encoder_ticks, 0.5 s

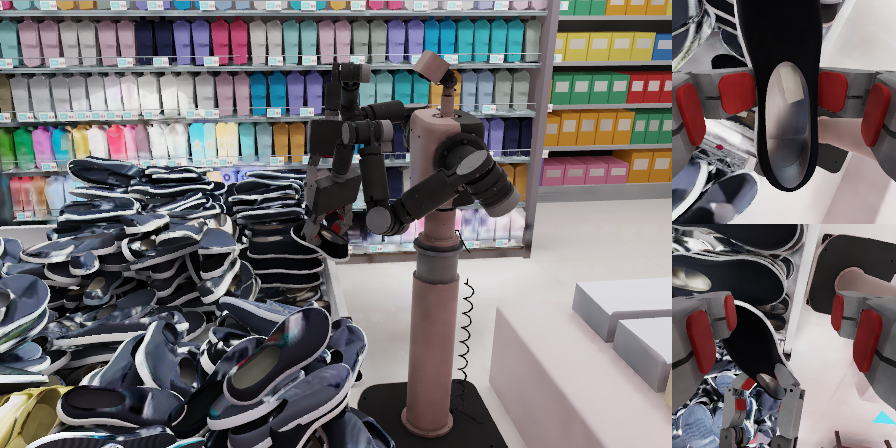R joints -4 111 -144 72 68 -114 -15, 365 -76 418, 8 17 -98, -99 -13 -10, 106. L joints -140 -105 127 -112 -45 125 -18, 386 88 347, 12 -46 -88, -89 -45 11, 23. Camera 525 1774 1015, -10 -93 -34, -99 10 0
2002,3314,415,2865,2818,750,1872,106,452,851,3494,775,1534,3471,1842,23

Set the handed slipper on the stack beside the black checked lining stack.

2002,3314,415,2865,2818,750,1872,106,456,848,3510,783,1518,3444,1923,2
